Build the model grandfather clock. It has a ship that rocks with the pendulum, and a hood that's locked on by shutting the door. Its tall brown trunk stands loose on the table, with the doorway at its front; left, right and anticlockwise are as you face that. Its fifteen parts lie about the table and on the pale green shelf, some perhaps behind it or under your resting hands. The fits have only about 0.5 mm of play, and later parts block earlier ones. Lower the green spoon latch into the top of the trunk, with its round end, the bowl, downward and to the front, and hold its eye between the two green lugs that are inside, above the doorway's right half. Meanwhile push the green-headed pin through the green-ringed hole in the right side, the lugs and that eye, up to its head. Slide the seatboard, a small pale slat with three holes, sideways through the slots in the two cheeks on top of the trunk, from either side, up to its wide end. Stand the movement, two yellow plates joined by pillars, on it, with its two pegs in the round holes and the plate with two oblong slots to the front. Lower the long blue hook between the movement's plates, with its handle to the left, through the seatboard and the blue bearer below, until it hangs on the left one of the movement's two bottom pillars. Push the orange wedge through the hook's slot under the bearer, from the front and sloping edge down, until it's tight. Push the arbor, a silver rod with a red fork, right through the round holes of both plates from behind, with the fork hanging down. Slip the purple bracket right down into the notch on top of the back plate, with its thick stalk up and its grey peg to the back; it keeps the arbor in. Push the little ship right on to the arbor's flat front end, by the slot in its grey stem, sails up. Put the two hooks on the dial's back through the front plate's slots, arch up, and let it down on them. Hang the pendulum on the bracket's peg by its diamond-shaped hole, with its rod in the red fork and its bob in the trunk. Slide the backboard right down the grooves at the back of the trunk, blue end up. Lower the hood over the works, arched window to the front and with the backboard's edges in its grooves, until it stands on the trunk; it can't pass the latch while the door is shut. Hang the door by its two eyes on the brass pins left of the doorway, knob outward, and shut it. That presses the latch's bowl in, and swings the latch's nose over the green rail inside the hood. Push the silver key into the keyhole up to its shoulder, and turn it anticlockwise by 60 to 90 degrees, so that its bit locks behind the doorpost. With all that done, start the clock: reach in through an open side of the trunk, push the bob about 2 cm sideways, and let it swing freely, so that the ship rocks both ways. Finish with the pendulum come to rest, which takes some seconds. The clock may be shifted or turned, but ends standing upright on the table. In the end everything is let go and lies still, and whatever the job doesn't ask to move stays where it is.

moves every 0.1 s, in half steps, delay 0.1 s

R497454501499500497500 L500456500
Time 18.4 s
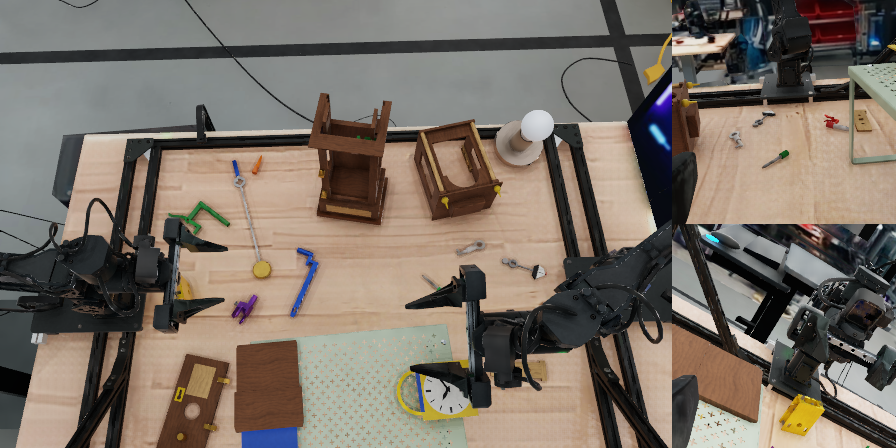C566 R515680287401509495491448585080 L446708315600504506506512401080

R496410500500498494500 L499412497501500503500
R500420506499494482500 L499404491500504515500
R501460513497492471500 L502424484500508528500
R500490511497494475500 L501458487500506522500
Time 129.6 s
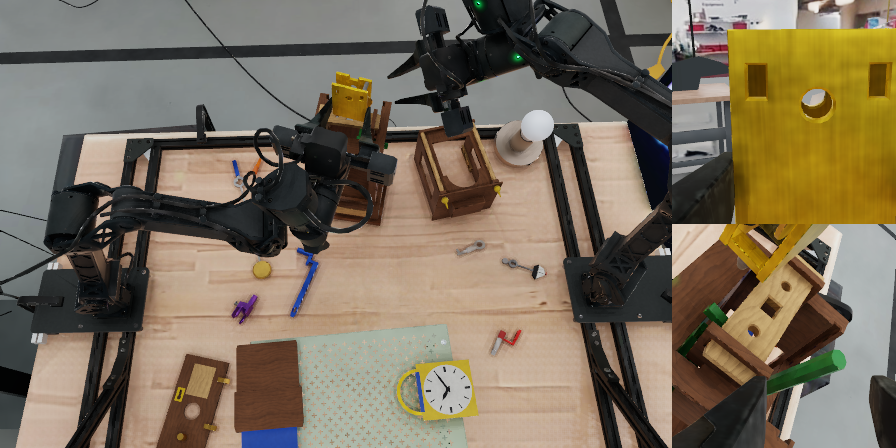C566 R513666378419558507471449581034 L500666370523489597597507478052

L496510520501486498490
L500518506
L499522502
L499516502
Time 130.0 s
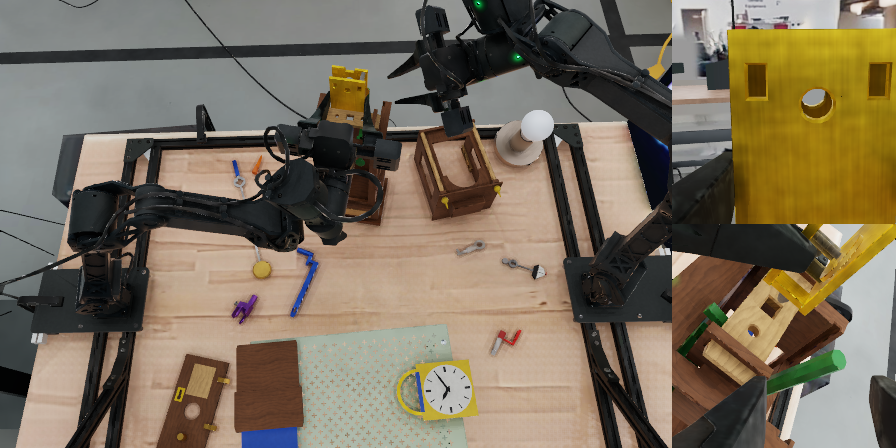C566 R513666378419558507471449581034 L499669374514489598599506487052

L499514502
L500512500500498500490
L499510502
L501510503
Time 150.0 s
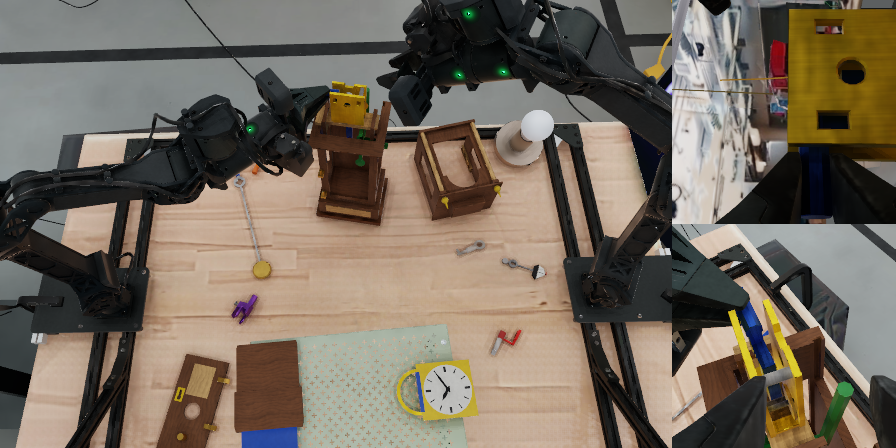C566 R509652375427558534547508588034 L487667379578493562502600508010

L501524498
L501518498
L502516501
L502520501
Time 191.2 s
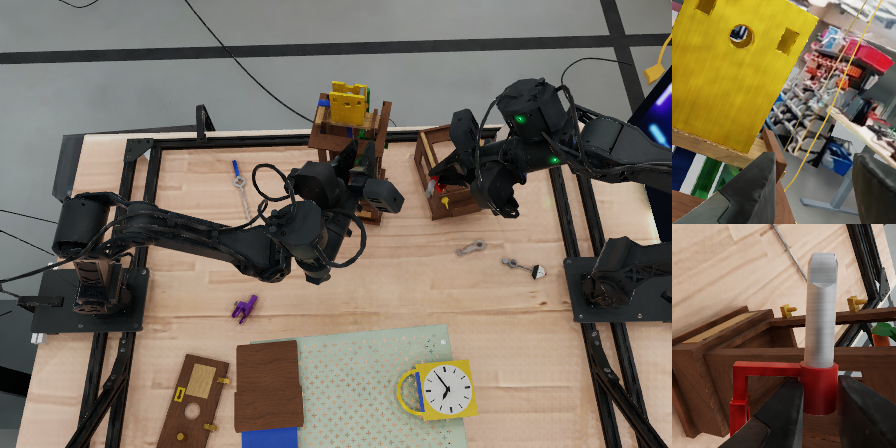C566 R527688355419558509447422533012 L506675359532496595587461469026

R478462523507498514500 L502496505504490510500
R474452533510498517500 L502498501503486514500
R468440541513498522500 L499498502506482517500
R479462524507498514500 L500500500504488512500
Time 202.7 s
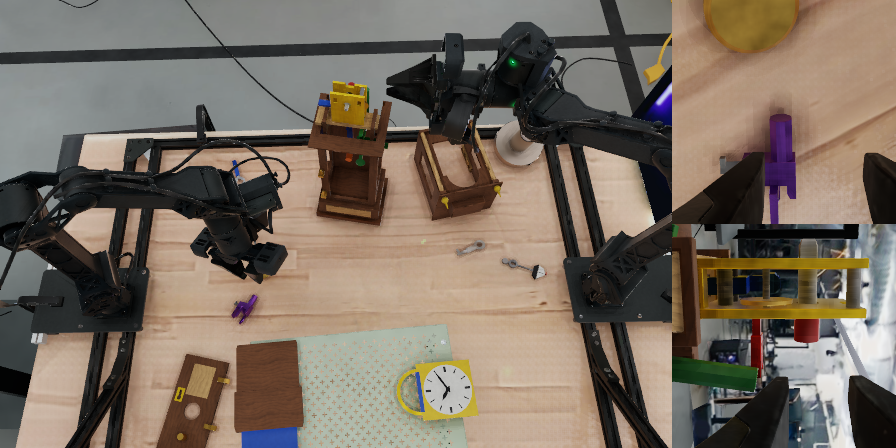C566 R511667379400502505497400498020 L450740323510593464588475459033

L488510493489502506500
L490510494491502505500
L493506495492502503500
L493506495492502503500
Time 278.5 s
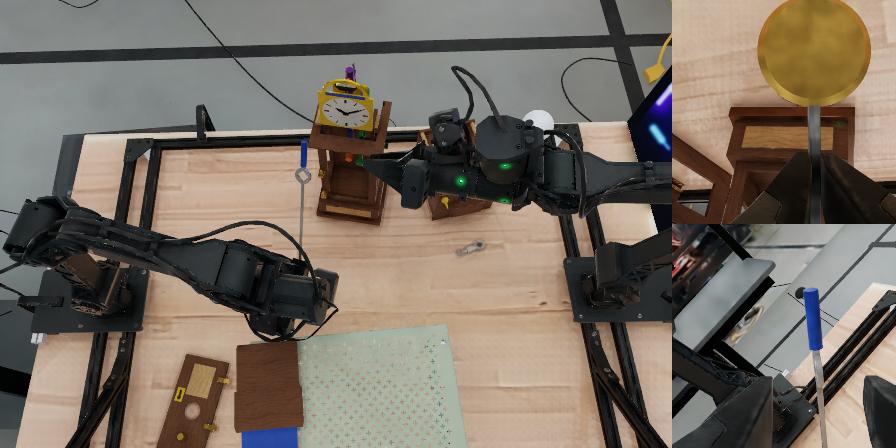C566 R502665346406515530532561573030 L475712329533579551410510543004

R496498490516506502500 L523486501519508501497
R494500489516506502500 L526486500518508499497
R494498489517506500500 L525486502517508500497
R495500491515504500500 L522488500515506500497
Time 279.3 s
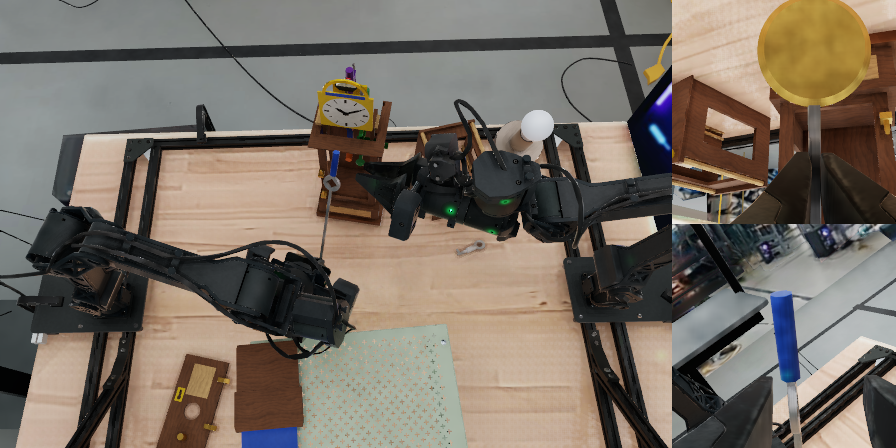C566 R500664341407506537535545582030 L482708329537570561414502550004

R497500492513504501500
R497500490513506501500
R499500493511504500500
R499500497506502500500
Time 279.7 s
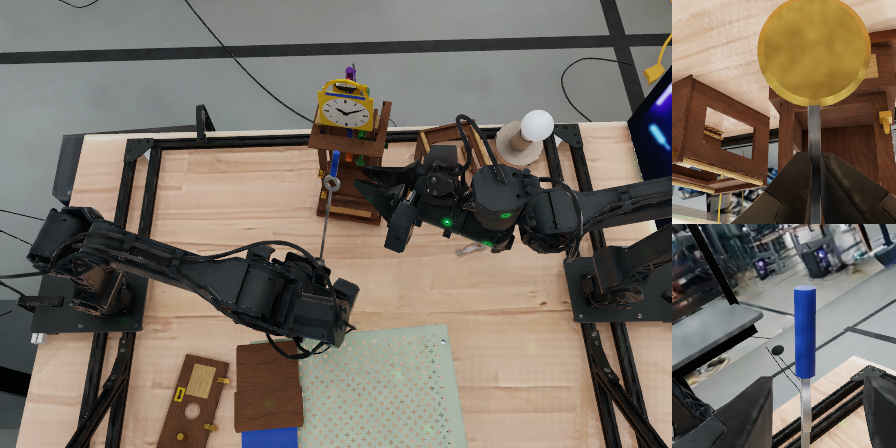C566 R500664340408502540538538584030 L482708329537570561414502550004

hold
hold
hold
hold
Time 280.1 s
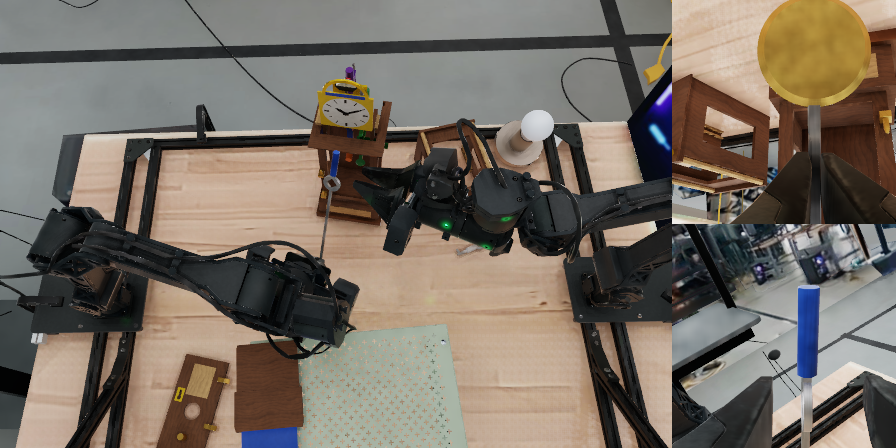C566 R500664340408501540538538585030 L482708329537570561414502550004

R487500506500500500489
R471500512500500500489
R478498511500500500493
R482496508
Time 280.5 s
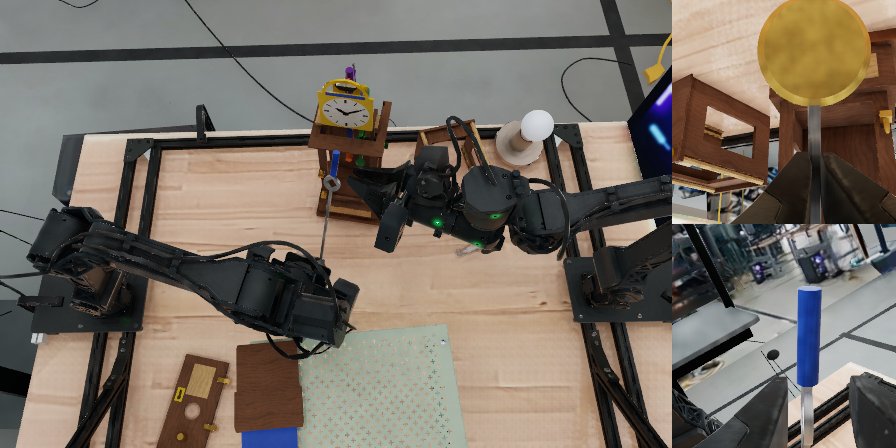C566 R497665341409502540538538585020 L482708329537570561414502551004

R482496508
R482498508
R484498507
R487498506
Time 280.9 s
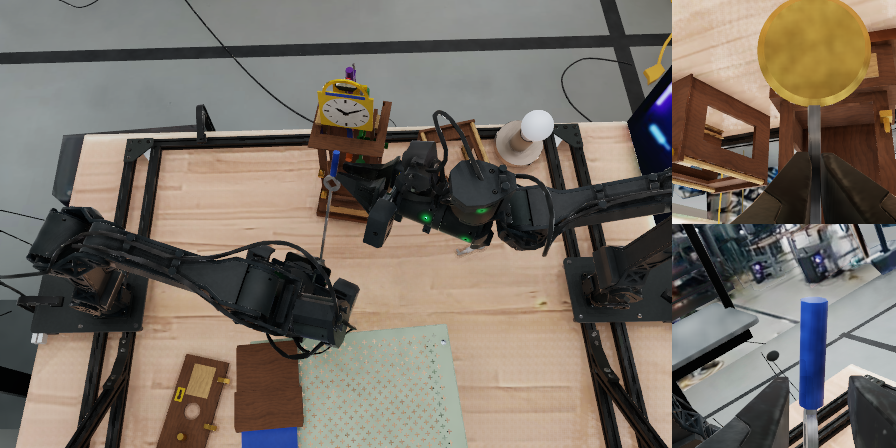C566 R493664343408502540538537585020 L482708329537570561414502551004

R489496506
R491498505
R490498503
R490500503
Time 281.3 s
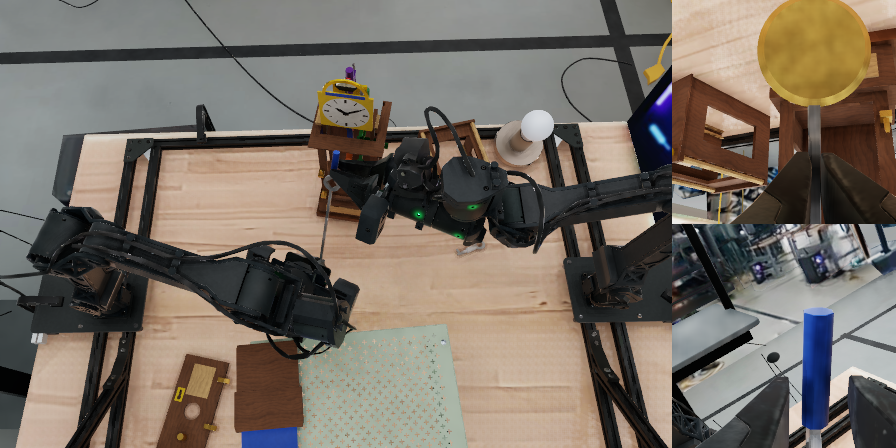C566 R491664344408502540538537585020 L482708329537570561414502551004

R492498503
R497496503502500501481
R499496502502500501481
R500498500502500501492
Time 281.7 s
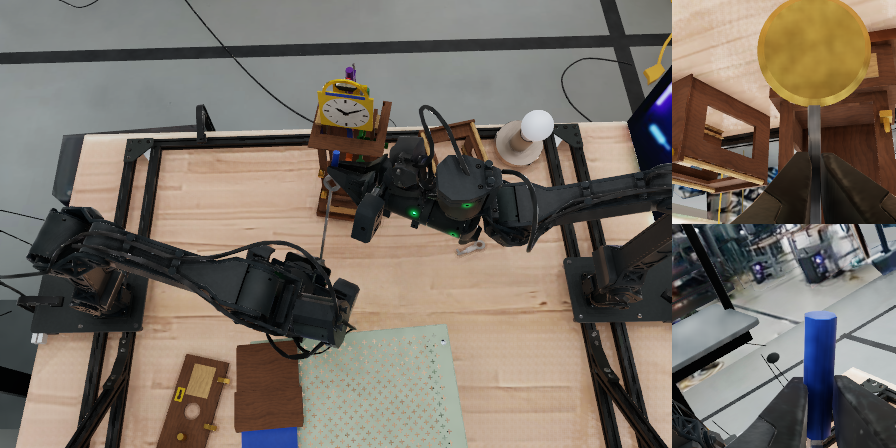C566 R490664344408502540538537585009 L482708329537570561414502550004

R500498500499500502493
R500500500500500500493
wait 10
L500502500500500500514
L500498500500500500511
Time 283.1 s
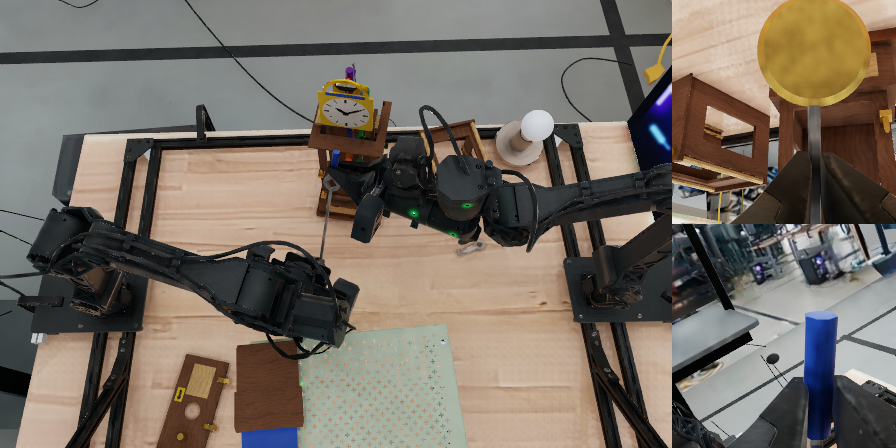C566 R490664344408502540538537585009 L482708329537570561414502550005

L500500500499500502509
hold
hold
hold
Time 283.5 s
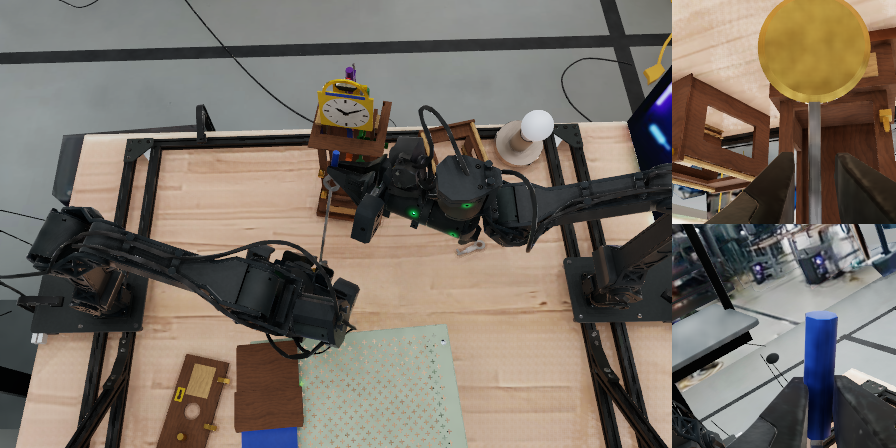C566 R490664344408502540538537585009 L482708329537570561414502550014

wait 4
R495472511504502500493 L495490491
R490446524507506499493 L490480483
R490434530509508499493 L489476478
R491426537511506500492 L486458492495498491500
R493414545515506500492 L485436505490496483500
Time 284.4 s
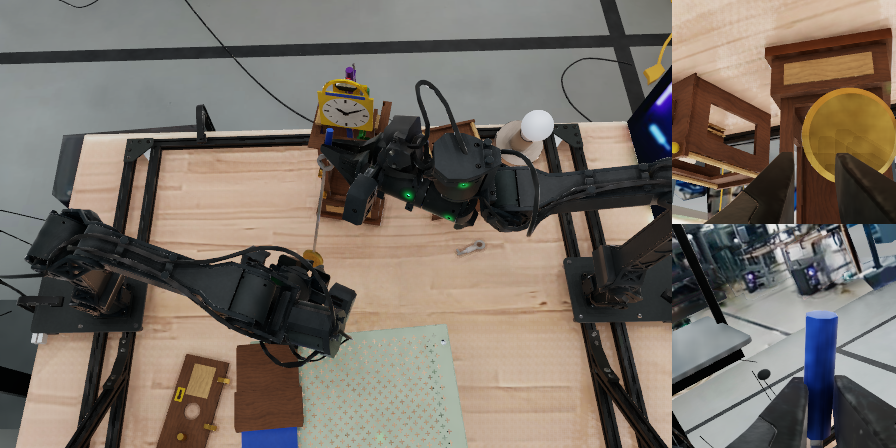C566 R488653350410500544541532585009 L480703326538570561414503550014

R487408558518502503492 L489432532485492474500
R482412560519498506492 L494436552482492469500
R482432560519494508492 L496450557483492472500
R486444557519492508492 L495460550486494477500
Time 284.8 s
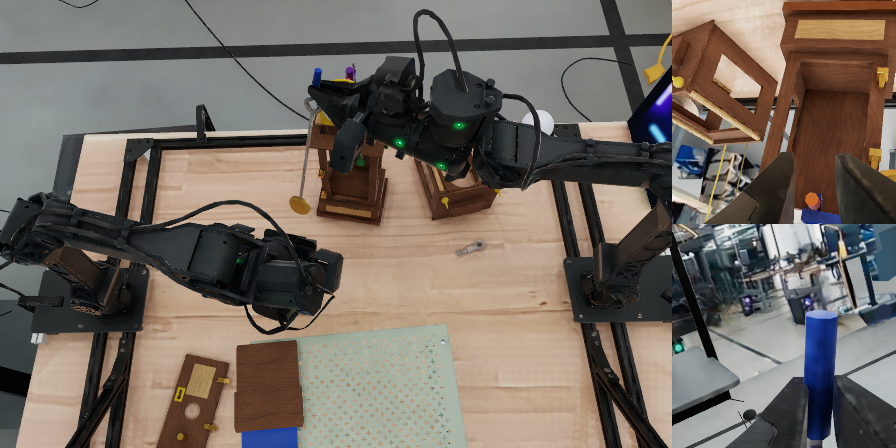C566 R484635362410491543540523589009 L478691335548568555414525544014

R486456550517490507492 L496468542488494482500
R491460555517490505492 L497466544489494480500
R491464559520490504492 L496466548487494480500
R491468559521490502492 L496468546487494480500
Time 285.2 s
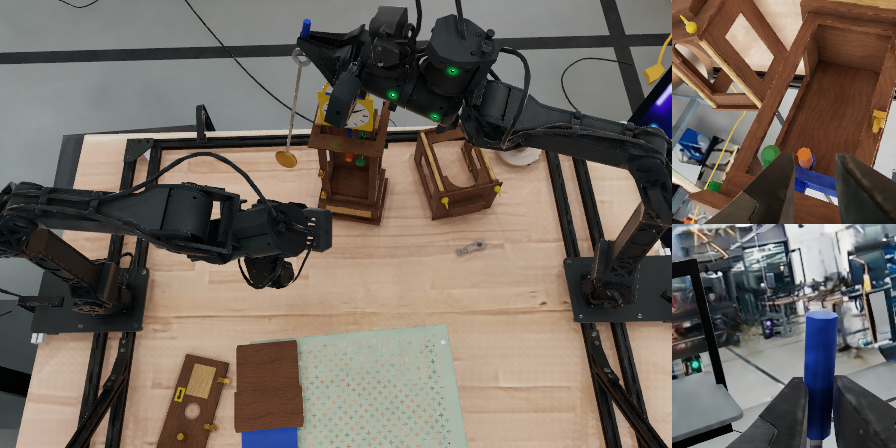C566 R482628373408483534532513594009 L477685344555566551417541536014

R493484564518490499492 L496468546487494480500
R496496569517490496492 L496466548487494478500
R497502566514490493492 L496466548487496478500
R506512565511490489492 L496468548487496478500
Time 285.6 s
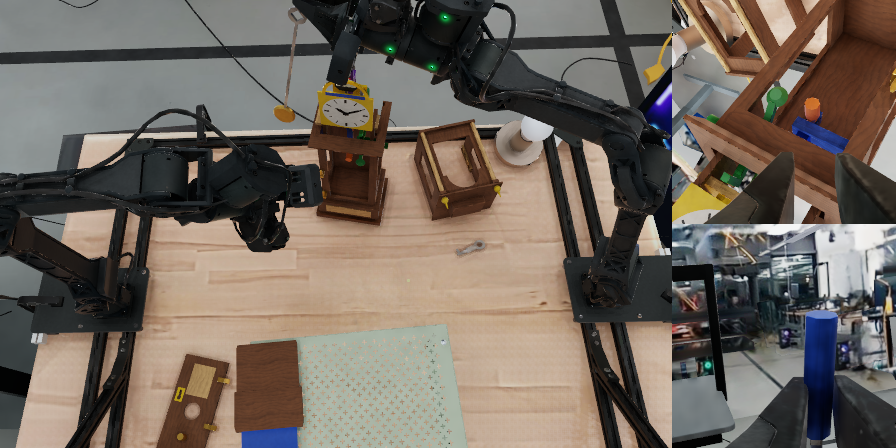C566 R480626386405481527527504596009 L477680352561562549422555529014

R515520564507490488492 L495468550487494478500
R516524562505492489492 L494468547489494480500
R534520550499494487492 L493466549489494480500
R552518536493494484492 L492462553487494478500
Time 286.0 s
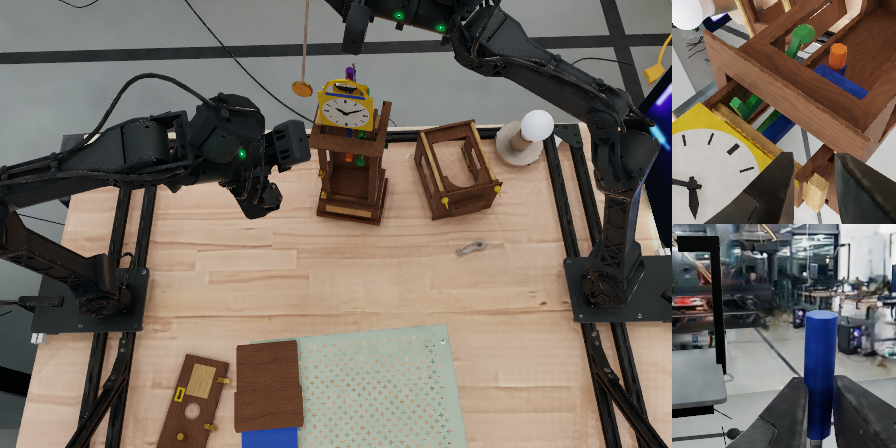C566 R484630400403489520520499598009 L475674363569556546430569520014

R556514527493494486492 L493466549487494478500
R556512516489496489492 L496464552487494478500
R555512503489496489492 L498464558486494475500
R546508497490498492492 L497470550489494478500
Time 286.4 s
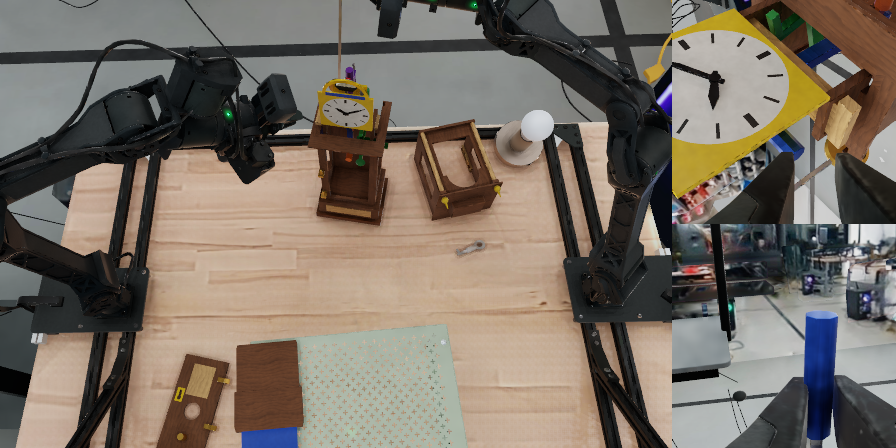C566 R496632404401499517517504598009 L474667374575549545442581509014

R521510485491500496492 L502476553489496480500
R500512472489500500492 L508474561487496478500
R493512469490500503492 L506476559487496478500
R496516468492500503492 L503490529494498489500
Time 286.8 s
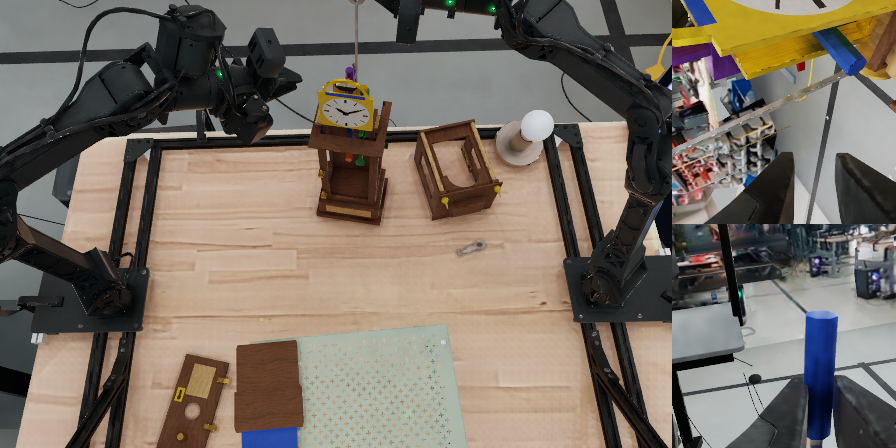C566 R498634399401501516516510598009 L475663385580541544455589500014

R496520466493500501492 L501498507
R496534472498500499492
R497544481
R500550489504500500492
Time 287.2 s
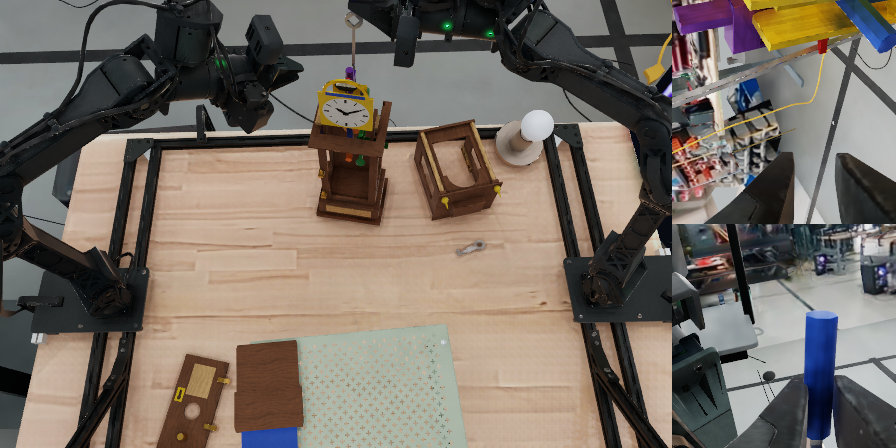C566 R497640393401501516516513598009 L476663386581540544456590499014

R500546489507500499492
R501528492
R500524494
R500524494503502499492
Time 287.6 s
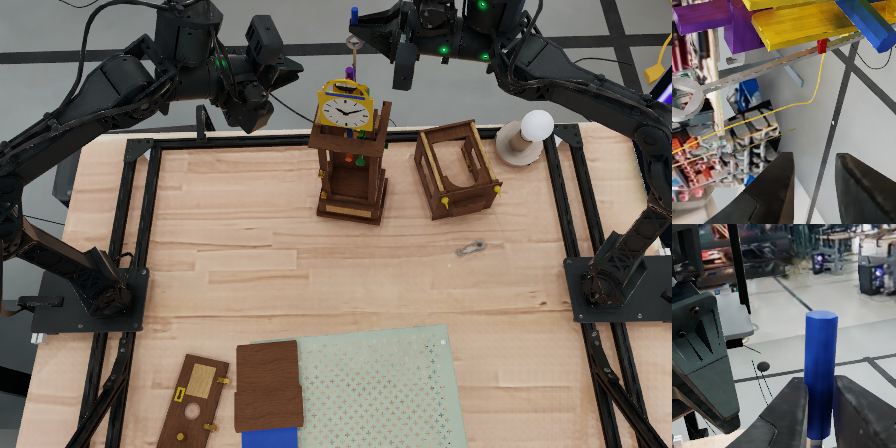C566 R498647391401501516516509598009 L476663386581540544456590499014

R499524493
R500520496503500499492
R501510498
R501508498
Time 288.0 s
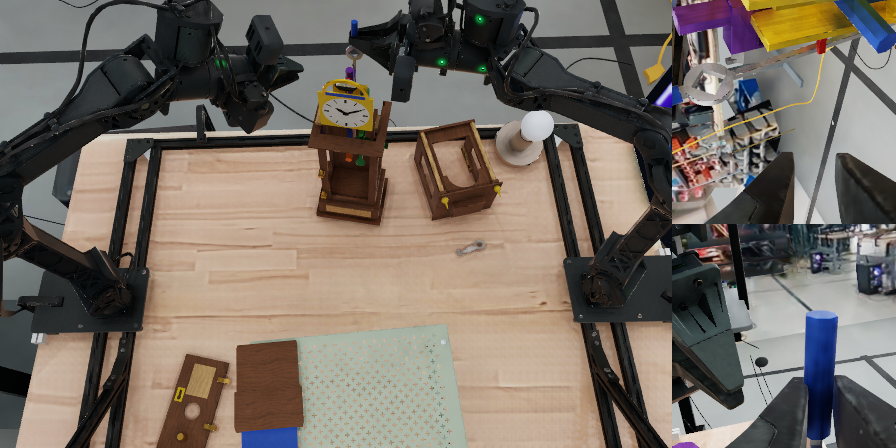C566 R498651390401501517517508598009 L476663386581540544456590499014

R500508496
R499512497502500501492
R499508497
R501510498
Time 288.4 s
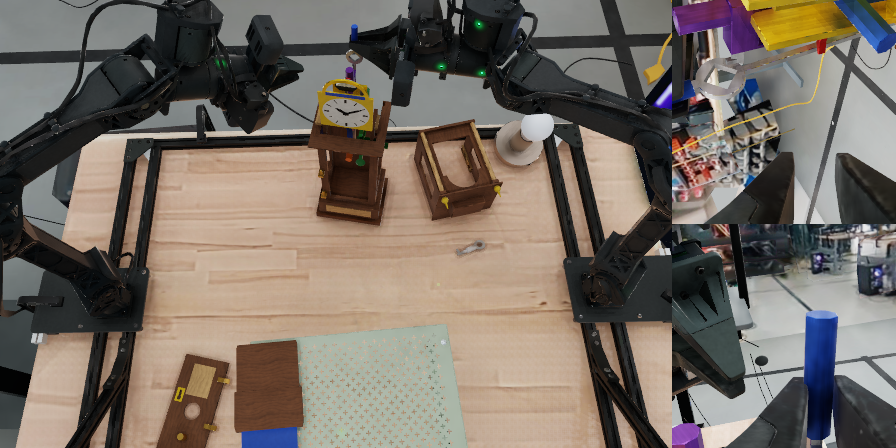C566 R497653390401501516516507598009 L476663386581540544456590499014

R501510498503500499492
R501506498
hold
hold
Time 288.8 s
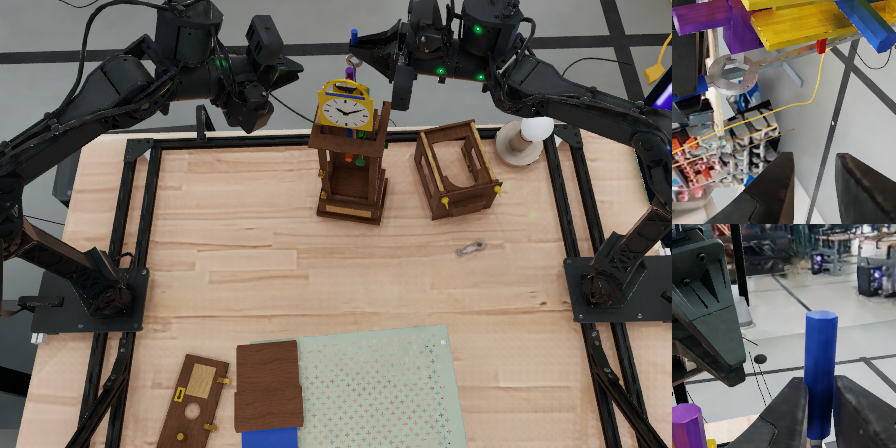C566 R497654389401501516516506599009 L476663386581540544456590499014

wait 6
R501500503500502500492
R503498503502504501492
R503498499
R500500494504500500492
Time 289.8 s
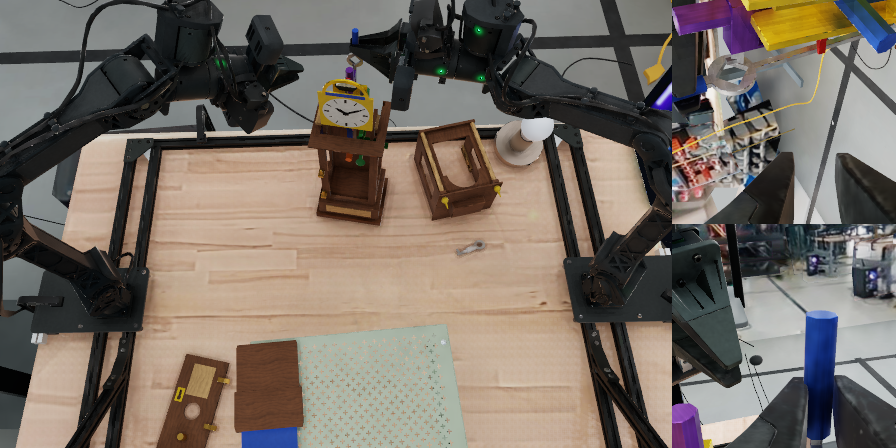C566 R498654390402500518518505598009 L476663386581540544456590499014

R497500486507500499492
R496502483510500497492
R497500486507502499492
R497502490505500498492
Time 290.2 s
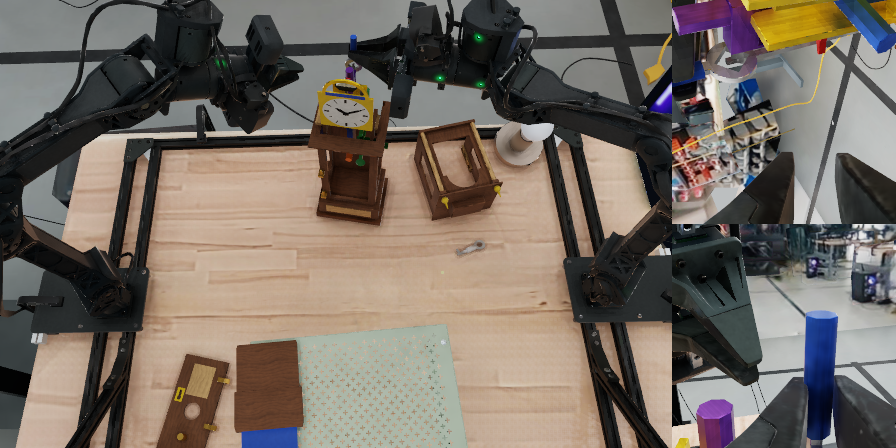C566 R497654386401501517517499599009 L476663386581540544456590499014

R497504490
R497504490504500500492
R498504495
R500506500
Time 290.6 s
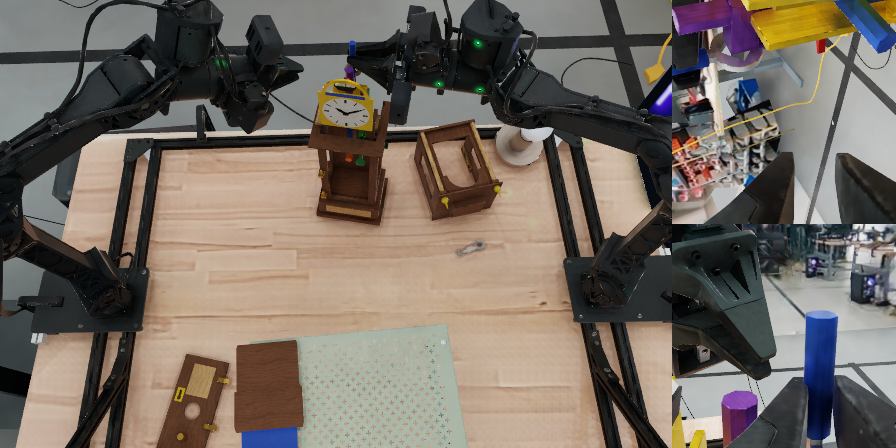C566 R496654384401500517517497598009 L476663386581540544456590499014

R502508501
R502508501
hold
hold
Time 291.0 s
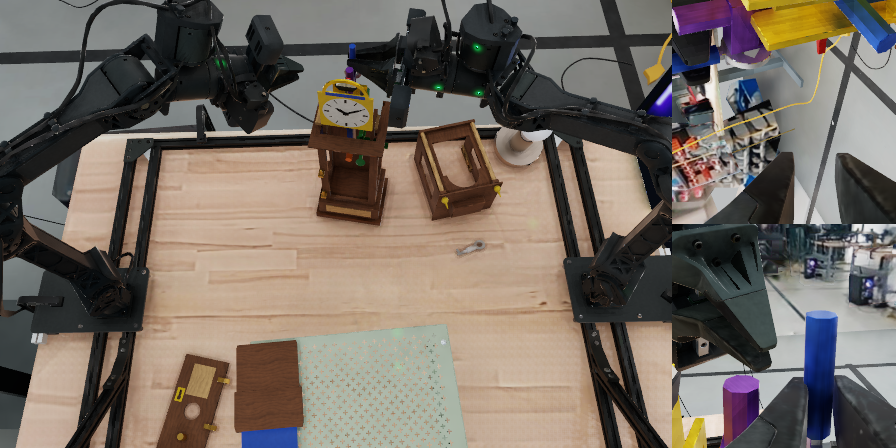C566 R497656385402501517517497598009 L476663386581540544456590499014

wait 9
R500500500500500500514
R499500502500500500513
R499500502500500500511
hold
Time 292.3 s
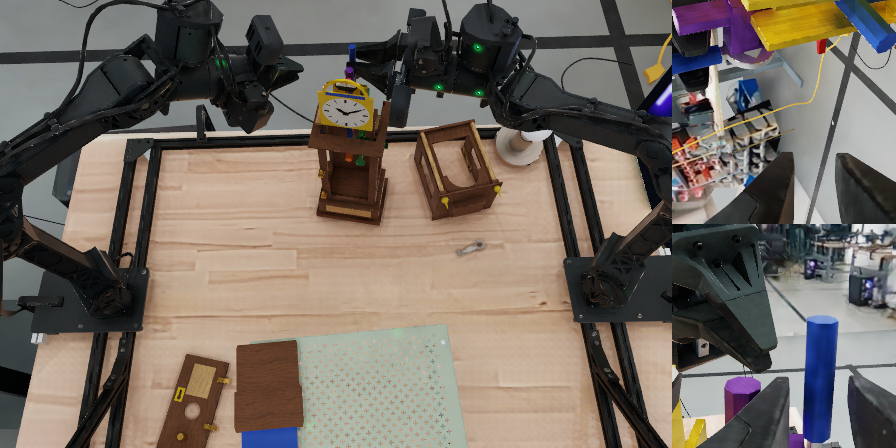C566 R497655385402500517517496598021 L476663386581540544456590499014

hold
hold
hold
hold
hold
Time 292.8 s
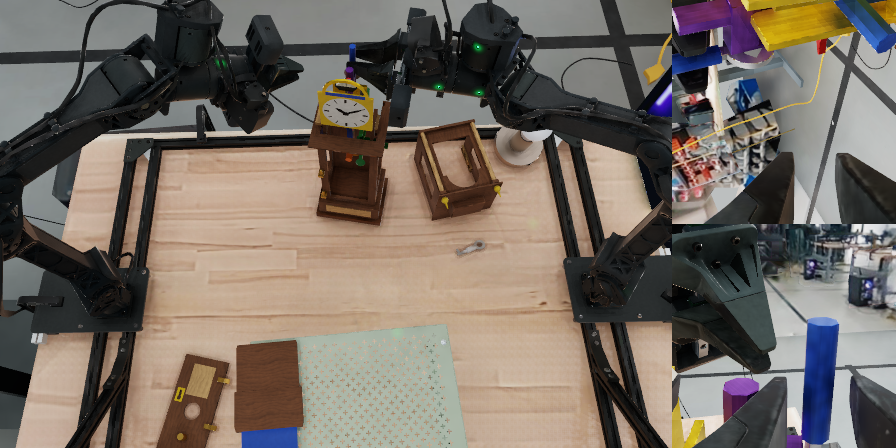C566 R497655385402500517517497598021 L476663386581540544456590499014

hold
hold
hold
hold
hold
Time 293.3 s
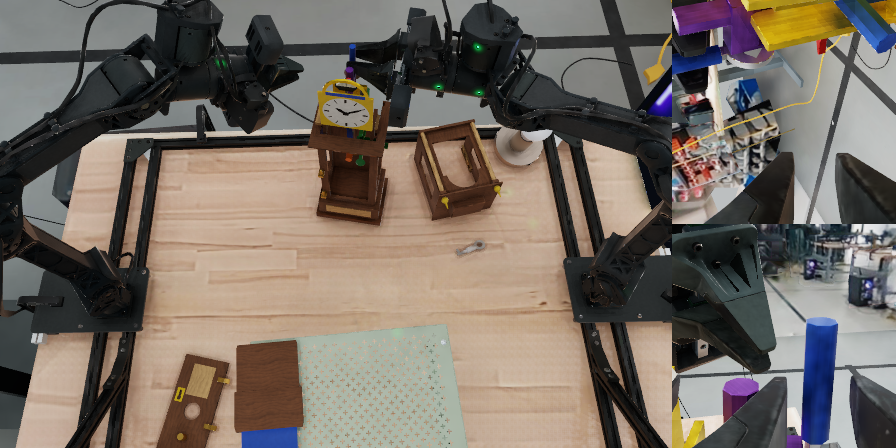C566 R497655385402500517517497598021 L476663386581540544456590499014

hold
hold
hold
hold
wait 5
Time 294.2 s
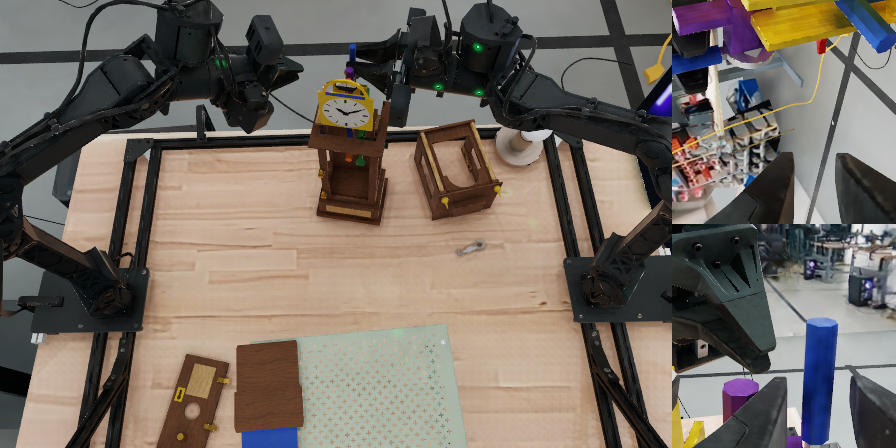C566 R497655385402500517517496598021 L476663386581540544456590499014

hold
hold
R508502497 L494506472499502497520
R517500494 L489510442499506493520
R522502494 L489514426499508493513
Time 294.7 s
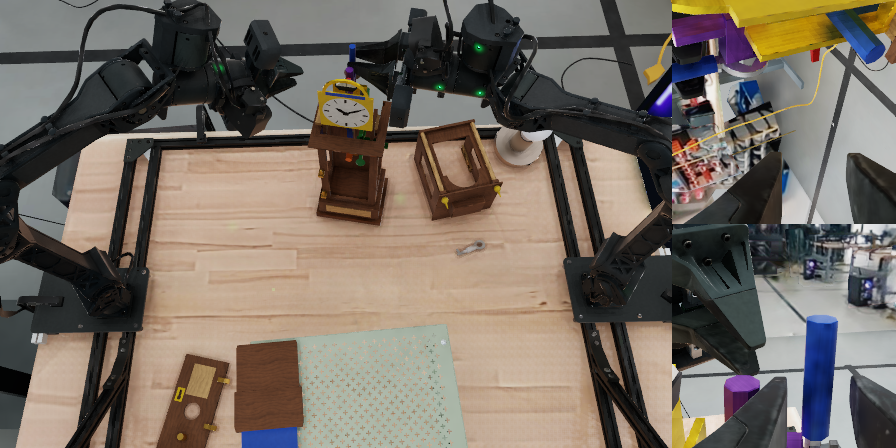C566 R498655384402500518518496598021 L475664380582539542457590500032

R514500497 L491508453500504496500
R514504497 L489512457502502494500
R517502496 L488518445501504492500
R519504495 L487524430501508492500
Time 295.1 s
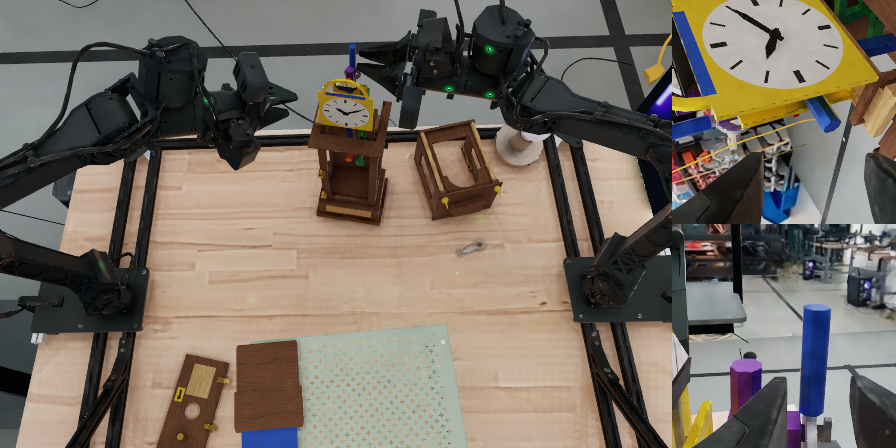C566 R501655384402500518518496598021 L473667369585535540462592502034

R514502497 L490514455500504496500
R517502496 L496516455502506494500
R521504496 L499520444506506491500
R526502495 L500528431506508490500
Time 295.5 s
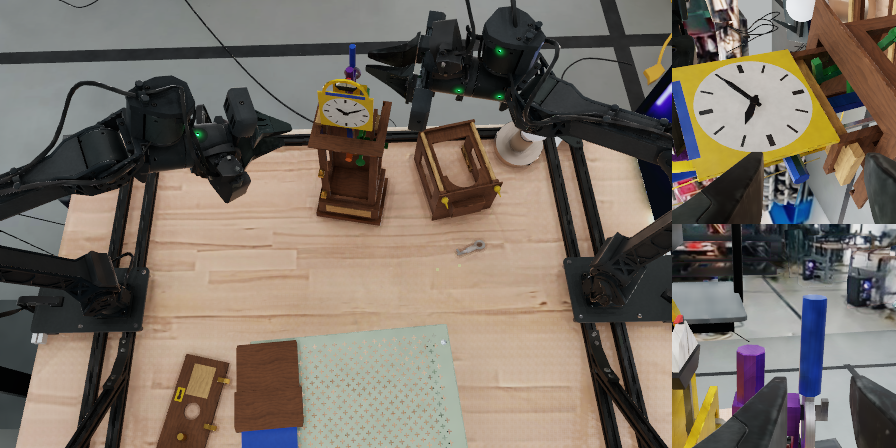C566 R505656383402500518518496598021 L472670358588530536466594506034

R518502499 L498516456505504493500
R517502496 L498516456506506491500
R521504496 L502518442507508488500
R526504493 L503524430508508486500
